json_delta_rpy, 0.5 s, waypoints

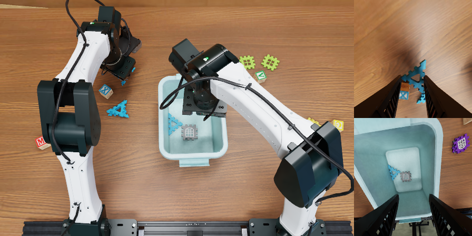R 300 -31 160, 4 -4 -100, -9 -100 3, 56. L 471 212 61, 14 -5 -99, -51 -86 -3, 41. Camera 13 33 896, 34 1 -94, 0 -100 -1

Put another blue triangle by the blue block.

{"right": {"position": {"x": -12.4, "y": 29.6, "z": -98.6}, "rotation": {"roll": 0.1, "pitch": 6.9, "yaw": 3.0}, "grip": 0.56}, "left": {"position": {"x": -4.5, "y": -1.2, "z": -46.9}, "rotation": {"roll": -1.8, "pitch": 2.0, "yaw": -3.6}, "grip": 0.36}}
